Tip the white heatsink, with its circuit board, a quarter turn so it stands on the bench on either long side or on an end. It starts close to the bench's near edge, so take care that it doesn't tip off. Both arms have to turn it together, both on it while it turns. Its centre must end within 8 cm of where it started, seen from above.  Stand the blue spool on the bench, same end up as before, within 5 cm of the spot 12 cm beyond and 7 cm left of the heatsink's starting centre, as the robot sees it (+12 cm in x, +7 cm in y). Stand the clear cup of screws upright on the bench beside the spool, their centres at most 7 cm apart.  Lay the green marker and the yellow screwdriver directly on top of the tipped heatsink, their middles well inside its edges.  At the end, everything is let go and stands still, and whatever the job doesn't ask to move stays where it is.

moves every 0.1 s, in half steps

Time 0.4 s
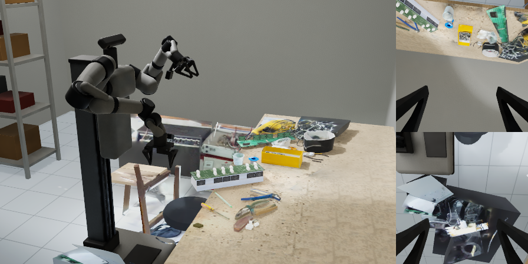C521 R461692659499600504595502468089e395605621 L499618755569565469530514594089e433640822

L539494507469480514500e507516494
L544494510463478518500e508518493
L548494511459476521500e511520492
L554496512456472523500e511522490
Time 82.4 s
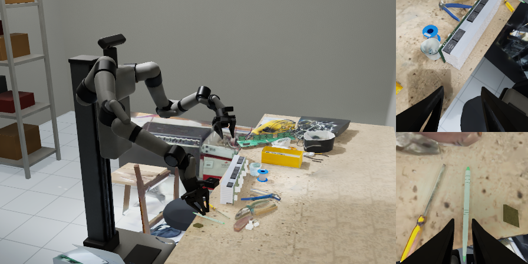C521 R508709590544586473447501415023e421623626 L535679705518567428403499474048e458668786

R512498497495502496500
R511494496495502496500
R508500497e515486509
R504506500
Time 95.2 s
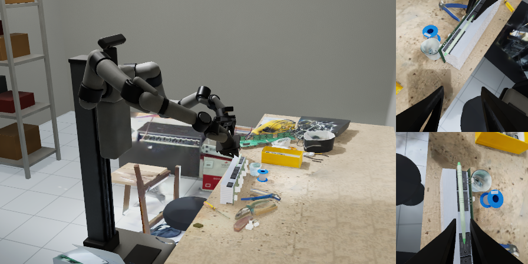C521 R541684665542579545590471467018e439607642 L535679705518567428403499475049e458668786

R485492471506522505500
R481496469508522506500
R485498475506516505500
R487498472505518504500
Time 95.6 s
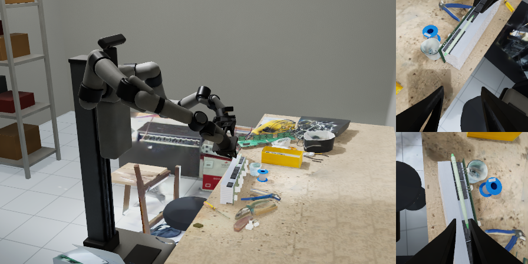C521 R538683660545578543586476454018e436605639 L535679705518567428403499475049e458668786

R486500474508522506500
R482500472509524509500
R487500476504516506500
R488500479505516504500
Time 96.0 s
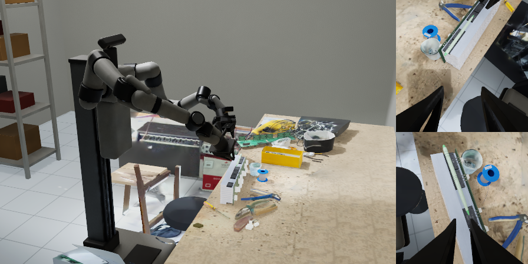C521 R536683656548578541580482442018e433604637 L535679705518567428403499475049e458668786

R486500478508520506500
R482502472510524507500
R487502476505516504500e483504485
R486502478505516504500
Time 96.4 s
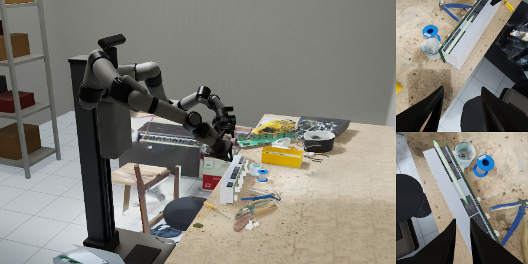C521 R534683652550578538572487432018e430604635 L535679705518567428403499475049e458668786

R485502475508520506500
R481504469510524507500
R489502477506518505500
R489500481506516505511
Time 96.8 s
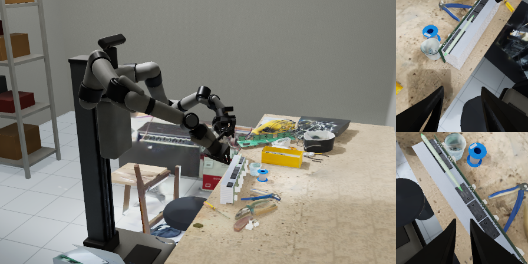C521 R531684648552578535563493423021e428604633 L535679705518567428403499475049e458668786

R487500481509520504511
R484502473511524505507
R487504476506518505500
R487502481506516505500
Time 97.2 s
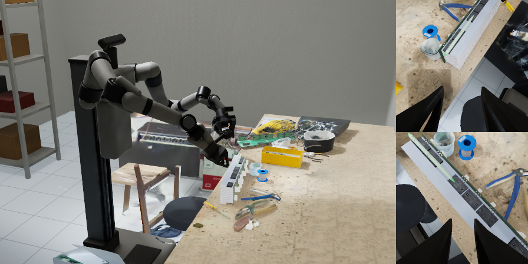C521 R529684644554578532553499415029e425604631 L535679705518567428403499475049e458668786

R486500482510520507500
R484504473510524507500
R488504479506516505500
R486504482506516505500
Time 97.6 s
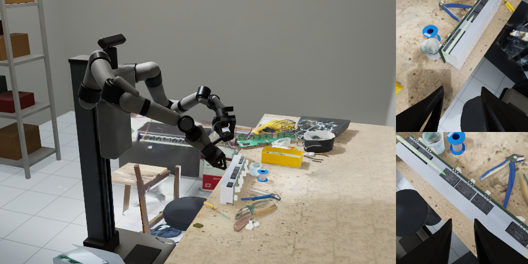C521 R526685640555578530542505409029e424604630 L535679705518567428403499475049e458668786

R485502480509522504500
R482504472510524507500
R486506478506516505500
R489504481506516505500
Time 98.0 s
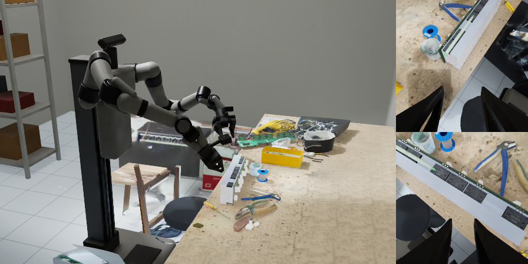C521 R524686636556579527530511405029e422604629 L535679705518567428403499475049e458668786

R487502476510522507500
R482504472510524507500
R486504478506516505500e487510490
R486506478506516505500e487510490
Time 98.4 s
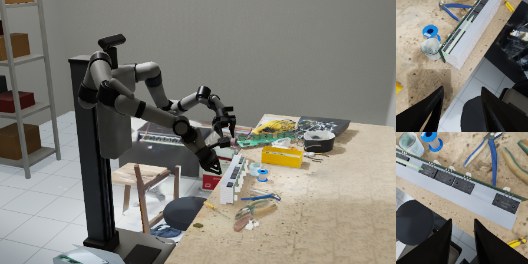C521 R522686632556579524517517403029e420605628 L535679705518567428403499475049e458668786

R483508479508520506500
R478510476510524507500
R486504482506516505500
R488502483506516505500
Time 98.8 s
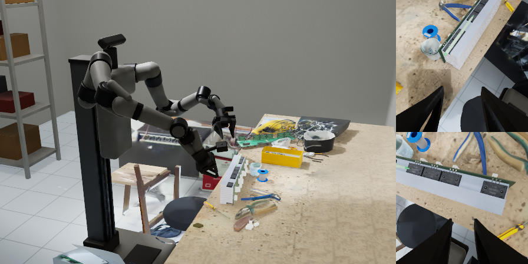C521 R519688628556580520503522402029e419606627 L535679705518567428403499475049e458668786

R488504479510522507500
R481508474510524507500
R486508478506516505500
R486506478506516505500
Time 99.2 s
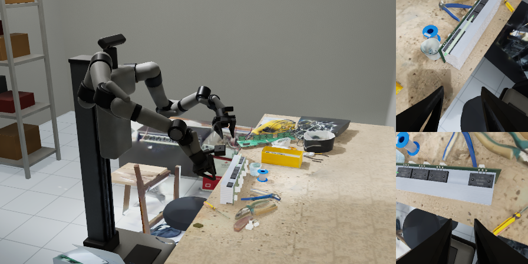C521 R517689625556581517490527404029e418607626 L535679705518567428403499475049e458668786

R487504476508522506500
R482506472510524507500
R483508479506516505500
R485508480506516505500
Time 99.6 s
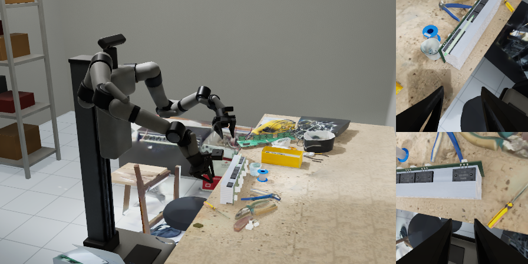C521 R514690621555582514477531408029e417607625 L535679705518567428403499475049e458668786

R487506481509518504500
R485506475508520506500
R483508474506518505500
R491504487505510503500
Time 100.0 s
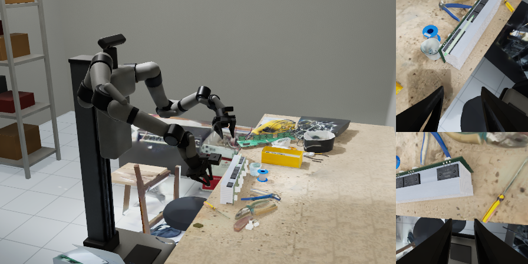C521 R512691617554584512466534412029e416608625 L535679705518567428403499475049e458668786

R493504488504508502500
R493506486504508502500
R491506482504508502500e505490504
R490508484504508502500e506488507
